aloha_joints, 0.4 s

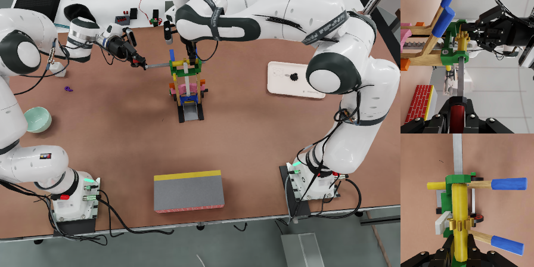R joints 49 20 0 -88 0 106 -43, 425 -30 298, -2 -2 -100, 100 6 -2, 21. L joints 2 38 -16 -97 -61 72 44, 441 180 290, -66 -75 4, 4 2 100, 22. Camera -264 -18 1050, 42 -2 -91, -8 -100 -1
[0.031, 0.664, -0.276, -1.696, -1.071, 1.265, 0.762, 0.25, 0.852, 0.343, -0.001, -1.536, 0.008, 1.850, -0.757, 0.24]

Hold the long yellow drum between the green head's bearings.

[0.018, 0.672, -0.284, -1.686, -1.080, 1.279, 0.755, 0.00, 0.852, 0.343, -0.001, -1.536, 0.008, 1.848, -0.757, 0.00]
